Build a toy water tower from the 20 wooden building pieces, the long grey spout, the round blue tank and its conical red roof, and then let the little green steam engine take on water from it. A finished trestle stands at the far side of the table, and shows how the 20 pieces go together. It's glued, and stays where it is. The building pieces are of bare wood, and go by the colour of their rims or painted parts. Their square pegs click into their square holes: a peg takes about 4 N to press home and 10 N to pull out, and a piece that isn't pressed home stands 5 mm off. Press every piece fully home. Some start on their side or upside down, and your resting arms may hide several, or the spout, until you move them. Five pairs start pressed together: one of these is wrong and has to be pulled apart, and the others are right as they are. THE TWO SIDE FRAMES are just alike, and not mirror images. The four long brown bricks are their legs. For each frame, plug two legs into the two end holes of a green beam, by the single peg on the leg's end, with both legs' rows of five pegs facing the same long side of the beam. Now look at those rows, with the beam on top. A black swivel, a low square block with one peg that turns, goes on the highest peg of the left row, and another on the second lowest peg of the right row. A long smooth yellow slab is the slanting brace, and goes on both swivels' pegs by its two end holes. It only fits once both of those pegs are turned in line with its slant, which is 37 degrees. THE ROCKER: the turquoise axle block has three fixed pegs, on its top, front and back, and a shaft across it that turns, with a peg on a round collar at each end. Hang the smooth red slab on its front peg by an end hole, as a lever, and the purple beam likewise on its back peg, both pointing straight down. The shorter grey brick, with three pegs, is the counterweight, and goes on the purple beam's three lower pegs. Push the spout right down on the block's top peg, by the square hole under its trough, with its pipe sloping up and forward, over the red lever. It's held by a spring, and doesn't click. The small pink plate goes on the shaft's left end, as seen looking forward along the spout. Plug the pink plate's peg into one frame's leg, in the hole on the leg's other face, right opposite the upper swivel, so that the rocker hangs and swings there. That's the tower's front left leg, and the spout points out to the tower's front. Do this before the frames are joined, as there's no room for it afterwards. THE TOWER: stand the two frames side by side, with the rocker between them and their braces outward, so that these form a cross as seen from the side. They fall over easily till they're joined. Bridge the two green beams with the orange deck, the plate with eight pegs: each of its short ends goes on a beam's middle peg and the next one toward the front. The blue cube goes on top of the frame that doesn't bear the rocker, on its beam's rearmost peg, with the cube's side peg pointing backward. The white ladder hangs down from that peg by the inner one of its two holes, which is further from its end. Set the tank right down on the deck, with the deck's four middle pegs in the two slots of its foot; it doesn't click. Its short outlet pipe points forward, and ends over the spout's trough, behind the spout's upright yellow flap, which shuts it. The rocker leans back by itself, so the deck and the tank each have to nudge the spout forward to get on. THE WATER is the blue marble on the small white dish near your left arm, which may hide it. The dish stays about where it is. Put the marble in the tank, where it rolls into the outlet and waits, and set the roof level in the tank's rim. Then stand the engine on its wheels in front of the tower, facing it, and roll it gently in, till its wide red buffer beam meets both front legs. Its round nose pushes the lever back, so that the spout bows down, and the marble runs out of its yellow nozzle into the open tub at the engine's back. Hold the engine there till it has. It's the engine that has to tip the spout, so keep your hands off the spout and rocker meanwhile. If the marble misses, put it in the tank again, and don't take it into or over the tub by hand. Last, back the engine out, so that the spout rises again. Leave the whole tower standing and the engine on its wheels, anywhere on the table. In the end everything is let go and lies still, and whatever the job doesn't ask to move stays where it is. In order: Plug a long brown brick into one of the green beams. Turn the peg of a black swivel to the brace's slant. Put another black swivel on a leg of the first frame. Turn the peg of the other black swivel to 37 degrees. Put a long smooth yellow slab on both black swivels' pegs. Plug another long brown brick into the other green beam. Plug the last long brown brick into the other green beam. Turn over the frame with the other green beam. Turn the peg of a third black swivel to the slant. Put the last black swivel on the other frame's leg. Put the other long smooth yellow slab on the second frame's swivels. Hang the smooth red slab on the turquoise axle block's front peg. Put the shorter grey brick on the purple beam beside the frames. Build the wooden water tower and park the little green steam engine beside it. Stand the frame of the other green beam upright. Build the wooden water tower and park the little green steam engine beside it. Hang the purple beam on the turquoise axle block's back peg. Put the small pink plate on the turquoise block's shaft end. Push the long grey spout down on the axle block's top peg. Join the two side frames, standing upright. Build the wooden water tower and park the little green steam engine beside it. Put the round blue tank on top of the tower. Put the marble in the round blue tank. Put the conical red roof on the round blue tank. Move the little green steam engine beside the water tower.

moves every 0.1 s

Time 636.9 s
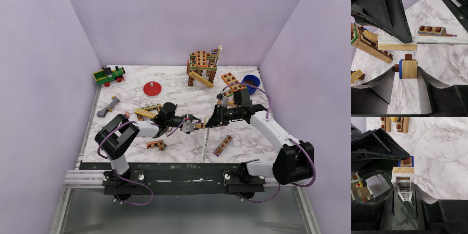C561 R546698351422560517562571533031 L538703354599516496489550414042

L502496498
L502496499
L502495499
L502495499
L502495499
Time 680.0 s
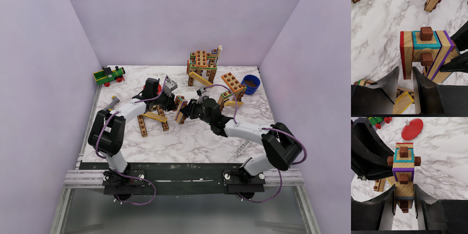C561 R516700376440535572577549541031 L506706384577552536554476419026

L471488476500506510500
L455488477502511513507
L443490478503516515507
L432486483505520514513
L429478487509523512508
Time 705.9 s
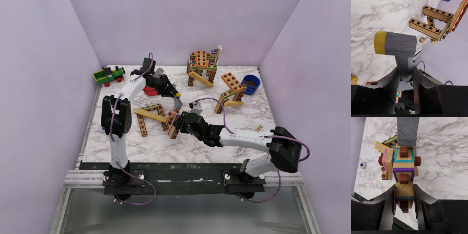C561 R508703356453550573583552519031 L507695395579559517556420521026

L507482488507502493490
L507479490507503494490
R500498502 L507478491507504494490
R500498502 L507478491506504495490
R500498502 L507478491506504495490
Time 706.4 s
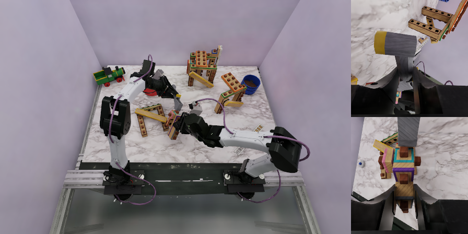C561 R508704356453550572584551519031 L507695395579558518555419521026

R500498502 L508478491506504495490
R500498502 L506480492506503495490
R500498501 L505484495505502497490
R499498501 L504492499504501498490
R499498500 L503500502
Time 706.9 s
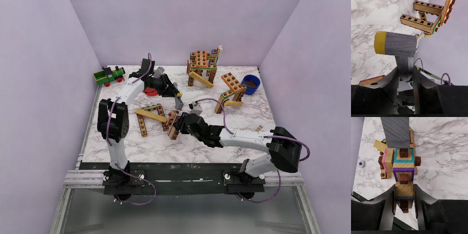C561 R508704356453550572584551519031 L509688392583553519551415514026

R499498501 L501505503
L499506502
R499498501 L499506501
R499499500 L499506501
R499499500 L499505501
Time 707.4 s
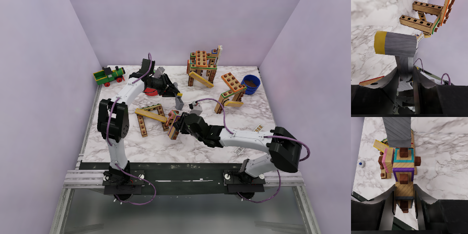C561 R508704356453550572584552519031 L509688392583552519550415514026

R499499500 L499505502
L499505502
L499505501
L499505501
L499504501
L499503502
L500503502
L500503502
L500502502
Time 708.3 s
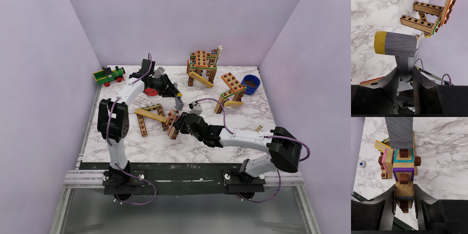C561 R508703356453550572583552519031 L509689392583553519551415514026

L500502501
hold
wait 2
L499501499
L497504497
L497504497
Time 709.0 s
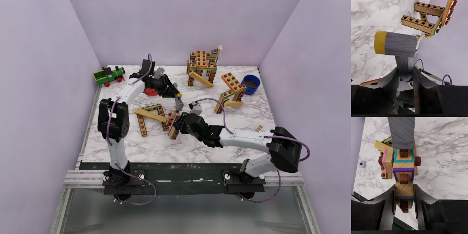C561 R508703356453550572583552519031 L509690392582553519551415515026

L497503496
L499499498
L499497499
L499497499
L498497499
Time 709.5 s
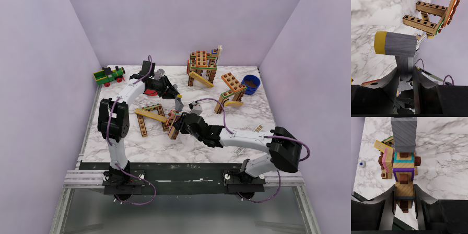C561 R508703356453550572583552519031 L509692392582554518551416516026

L499497498
L499496499
L499496498
L499497498
L499498497
L498499496
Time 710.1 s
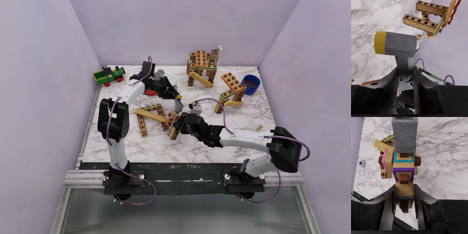C561 R508704356452551572584551519031 L509692392582554518551416516026

L498498497
R499498501 L498498497
R499497502 L498498498
R499498502 L498498498
R500497503 L498498498
R500498502 L498498498
R500498502 L498498498
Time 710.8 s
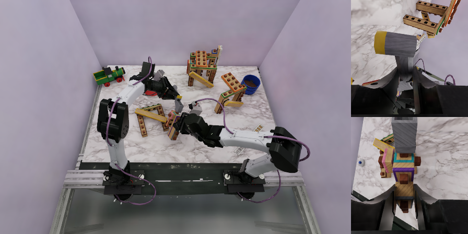C561 R508704355452551572584551519031 L509692391583553519551415515026

R499498502 L499498498
R499498502 L499498498
R499498502 L499499499
R500498501
hold
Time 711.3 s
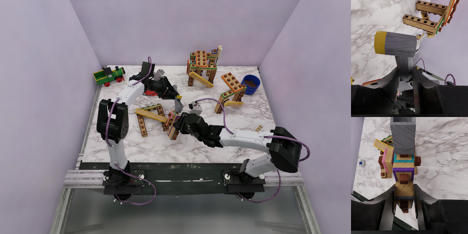C561 R508704356452551572584552519031 L508692391583553519551415514026

hold
hold
hold
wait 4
R500492506503503502490 L497508496499500502490
R500485512506505504490 L494516491499501503490
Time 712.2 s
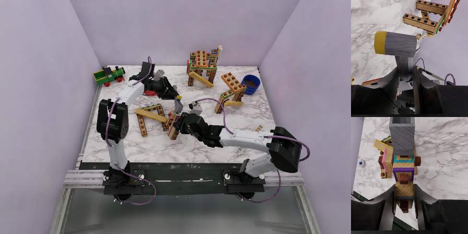C561 R508704356453550572584552519031 L508692390583553518551415515026

R501472520510509508490 L492524487497501506490
R502460527512512511490 L492529486495502507490
R504451532514514513490 L493533486494502509490
R507442537516516516490 L493539483492503510490
R507442537516516515490 L494539484493503510490
R506443536516516515490 L494539484493503510490
R505447534515514514490 L495536486493503509490
R505450531513513513490 L496535487493502508490
R503466522509509509490 L498526492495501506490
R501482512504504505490 L500517496498501503490
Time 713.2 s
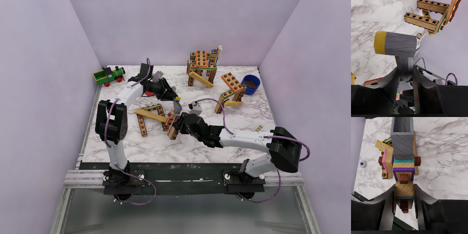C561 R507703356452549573583552519031 L507693389583553519551415515026

R501493505502501502490 L501508500500500502490
R500505497499499499490 L503501502501500500490
R501505498 L503502502
R501504498 L503502502
R501504498 L503502502
R501504498 L503502502
R501504499 L503502502
R501504499 L503502502
R501504499 L502502502
R501504498 L501502502
R501504498 L501502503
R501504499 L501502503
R501503499 L501502503
R501504499 L501502502
R501503498 L501502502
R501504498 L501502502
R501504498 L501502502
R500504498 L500502502
R500503498 L500502502
R500503498 L500502502
R500503498 L500502502
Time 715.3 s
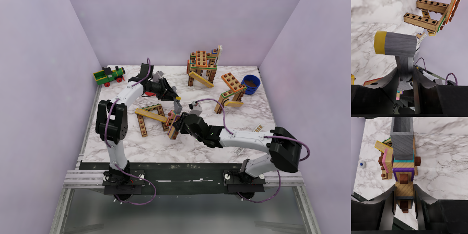C561 R507703356453549573583552519031 L507693389583552519551415514026

R500503498 L499501502
R499502498 L499501502
R499501499
R499501499
hold
R499501498
R499501498 L500500501500499501535
L500499501500499501535
L500499501500500501533
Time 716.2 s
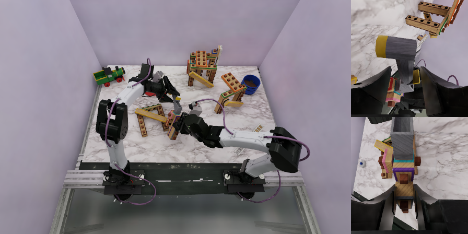C561 R507704355452550572583552519031 L507694391582554520552416515058

L500496497
L501494496
L501494496
L501494495
L501495495
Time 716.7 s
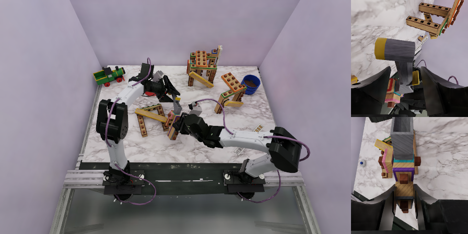C561 R507704355452550572583552520031 L507694391581554520553416514060

L501496495
L501496496
L501496498
L500497499
L500498500
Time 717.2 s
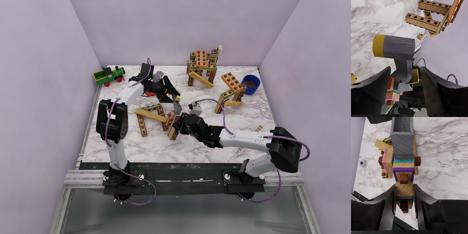C561 R507704355452550572583552520031 L507694390582554518552416515060

hold
hold
hold
L486501493494497504500
R500501500 L472502485487495508500
R496500496499496500490 L450499482478484517500
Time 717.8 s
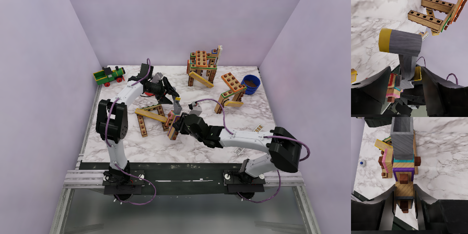C561 R507704355452550572583552520031 L504695388581557515554419522060

R492500492499492501490 L431494483472473525500
R491499492497484503490 L418489485471462533500
R491497492495476506490 L412488483470455538500
R503486503498469512490 L414512485469454540505
R514475514502465518490 L417536487468454540505
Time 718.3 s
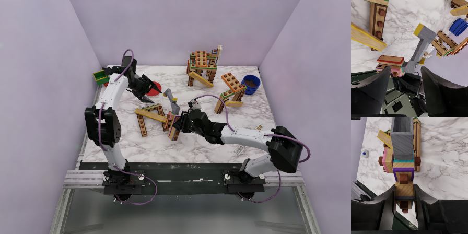C561 R508705357440552561578556529031 L479690387548584523558450564062

R521469524509463522490 L427559488468459538505
R518463529516461525490 L435570490470463535500
R506481528519461523490 L446568491474471530500
R497506525518461519490 L453563490478476526500
R493525516515465514490 L463548487483482521500
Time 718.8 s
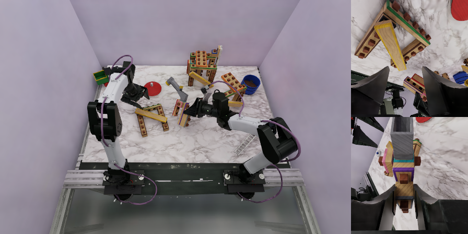C561 R520707376418535545555567550031 L462707387514599509542486590065

R495524511514470512490 L470537486486486517500
R495503508515476512490 L478526487490490512500
R497489511517482512490 L482521487491493509500
R495480507515486510490 L484519486491495508500
R494481501512489507490 L485518487492495507500
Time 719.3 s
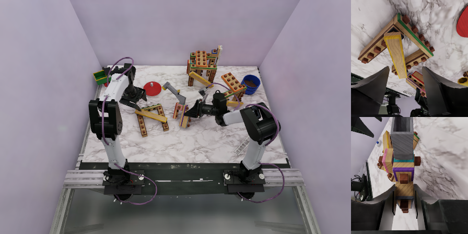C561 R521717380409527532542567561031 L459710387507600507537491592065

R494484496508490505490 L486518486492495507500
R495485496507492505490 L486518486492495507500
R495487496506492504490 L488516488493496506500
R496487497506493504490 L492510492495498504500
R496490497504494503490 L496505495497499502500
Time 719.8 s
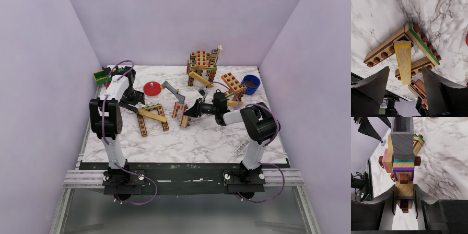C561 R519715380407522529537565566031 L456715384501600501534499594065

R498493497503496502490 L498501497
R500497498 L500499498
hold
hold
hold
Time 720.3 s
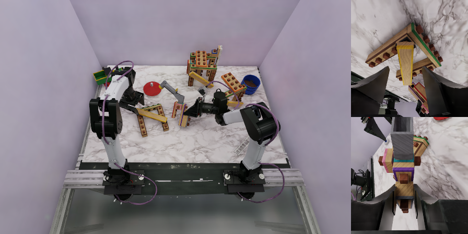C561 R519713379406520526533564569031 L456715384500600500534500594065

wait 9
L501511504502500500500
L500522507
L500528504
L500528503501499500500
L500520504
L500512506
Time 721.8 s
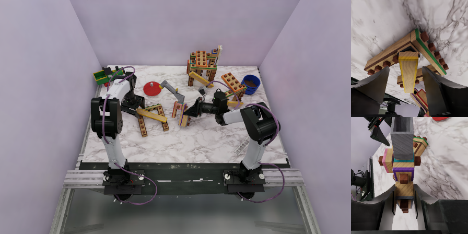C561 R519713379406520527534564569031 L456723382500600498534501594065

L500506507
L500505505
L500505503
L500504501
L500502500
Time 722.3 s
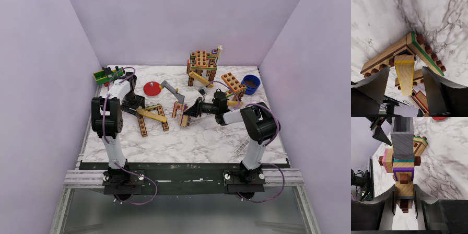C561 R519713379406521527534564569031 L456724384500600500533500594065

hold
hold
L499500499499500500460
L499499499499500500460
L500499499499501500460
